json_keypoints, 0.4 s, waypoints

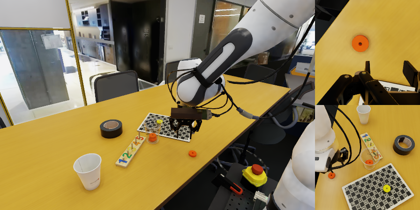R 406 -68 87, -3 -1 -100, 82 57 -3, 55. Camera 106 463 527, 60 -68 -43, -74 -67 2
{"arm": {"points": [409.5, -67.3, 206.8, 374.6, -89.8, 88.1, 436.5, -46.8, 85.7]}}

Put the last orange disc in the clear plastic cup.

{"arm": {"points": [358.5, -80.7, 169.8, 327.4, -102.8, 49.8, 388.9, -58.1, 49.7]}}
